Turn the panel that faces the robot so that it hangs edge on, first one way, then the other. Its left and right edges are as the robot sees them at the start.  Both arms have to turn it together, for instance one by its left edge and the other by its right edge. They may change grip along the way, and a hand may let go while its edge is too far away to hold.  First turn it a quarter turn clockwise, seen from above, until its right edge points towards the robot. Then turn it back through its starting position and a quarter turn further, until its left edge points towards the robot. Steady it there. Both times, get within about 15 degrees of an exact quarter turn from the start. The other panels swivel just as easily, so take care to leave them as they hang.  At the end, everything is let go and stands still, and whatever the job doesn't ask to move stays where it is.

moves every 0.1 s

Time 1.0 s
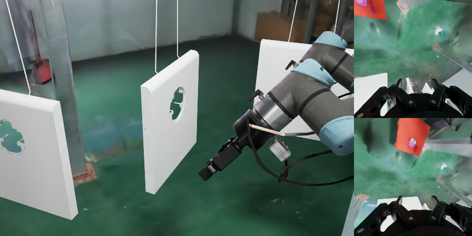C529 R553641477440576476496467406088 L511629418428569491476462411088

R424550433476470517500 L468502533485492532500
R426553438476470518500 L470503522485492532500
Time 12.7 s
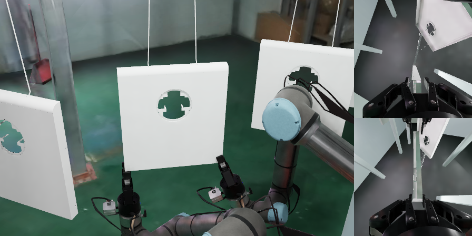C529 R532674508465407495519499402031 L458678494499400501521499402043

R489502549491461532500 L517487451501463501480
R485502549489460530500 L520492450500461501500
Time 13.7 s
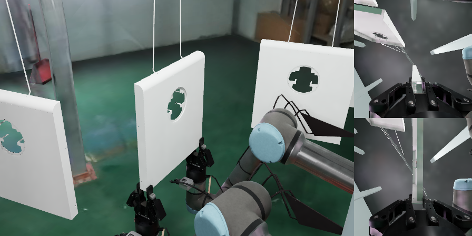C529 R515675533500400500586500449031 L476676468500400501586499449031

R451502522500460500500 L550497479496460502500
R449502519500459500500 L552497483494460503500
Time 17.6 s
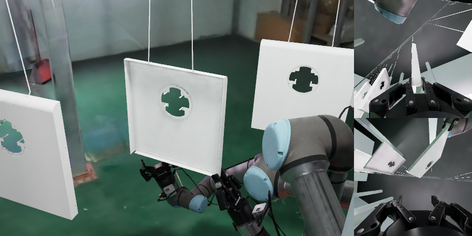C529 R474706552470407477589464527088 L529675484448419527546500589031

hold
hold
hold
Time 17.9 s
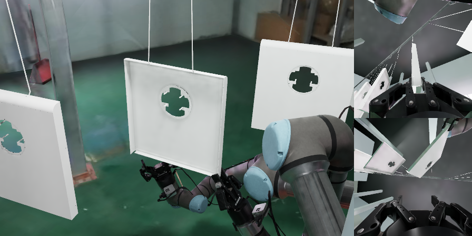C529 R474706552470407477589464527088 L529675484448419527546500589031

L500500499500500500540
L501500499500500500540
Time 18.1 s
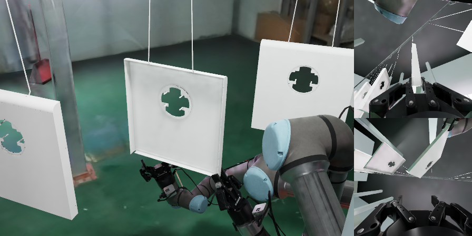C529 R474706552470407477589464527088 L529675484448419527546500589031

L506500495499501500540
L511500491498502501540
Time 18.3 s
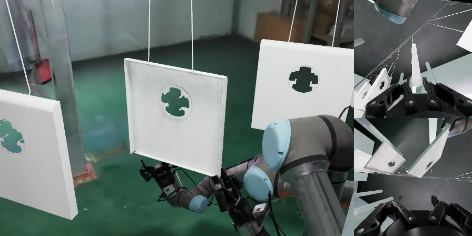C529 R474706552470407477589464527088 L529675483448419527546500589050

L522498483497504502540
L531497475495505504529
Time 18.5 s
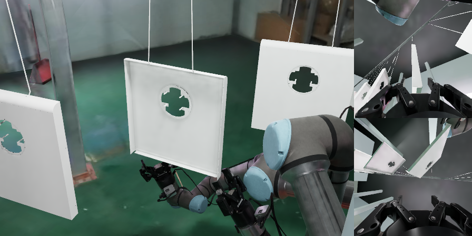C529 R474706552470407477589464527088 L531676482449419529547502588071

L538494469494506505517
L542492465493507505517
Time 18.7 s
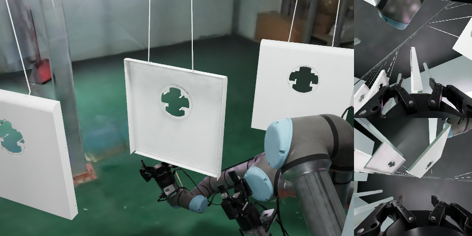C529 R474706552470407477589464527088 L535675478451419532549505587082

L538491468494507505509
L532491473495506504500
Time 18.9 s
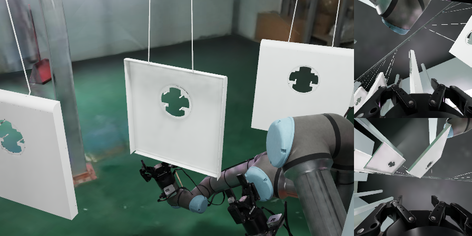C529 R474706552470407477589464527088 L540674474454419536552508585087

L522493481497504503500
L514495488498503501500
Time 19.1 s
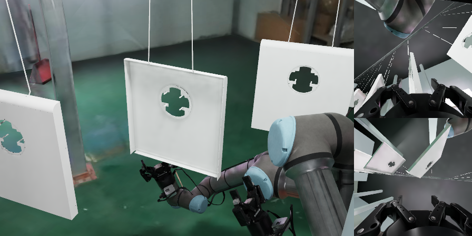C529 R474706552470407477589464527088 L543673472456419538553511584087

L508497493
L504498497
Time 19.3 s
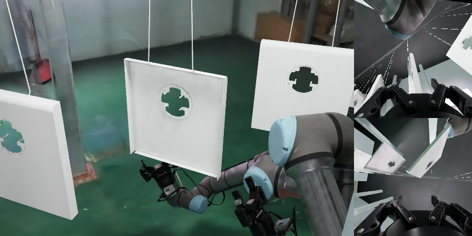C529 R474706552470407477589464527088 L544673471456419539554511583087

L502499498
hold
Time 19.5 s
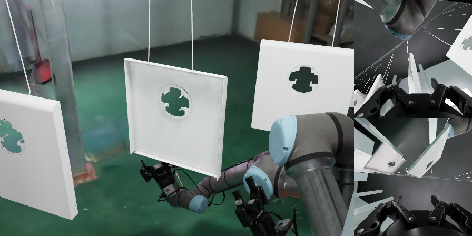C529 R474706552470407477589464527088 L545673470456419539554511583087

hold
hold
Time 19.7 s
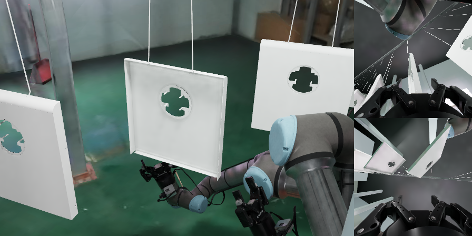C529 R474706552470407477589464527088 L545673470456419539554511583087

hold
hold
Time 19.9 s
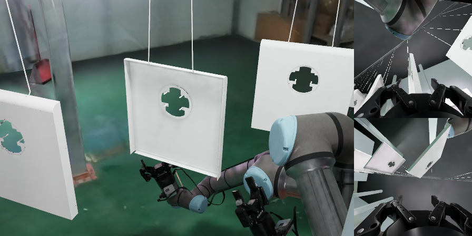C529 R474706552470407477589464527088 L545673470456419539554511583087

hold
hold
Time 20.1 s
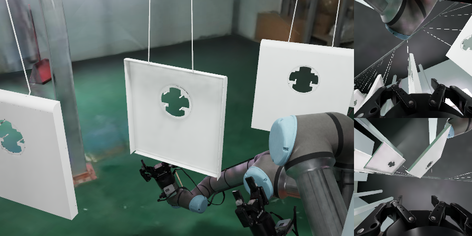C529 R474706552470407477589464527088 L545673470456419539554511583087

hold
hold
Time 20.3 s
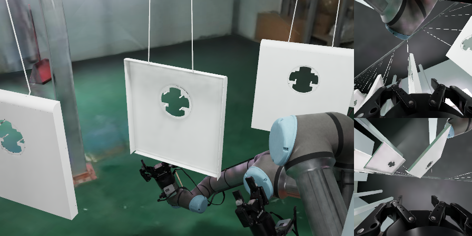C529 R474706552470407477589464527088 L545673470456419539554511583087

hold
hold
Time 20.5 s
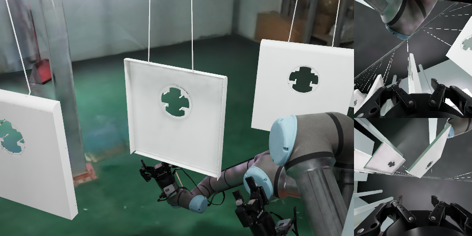C529 R474706552470407477589464527088 L545673470456419539554511583087

hold
hold
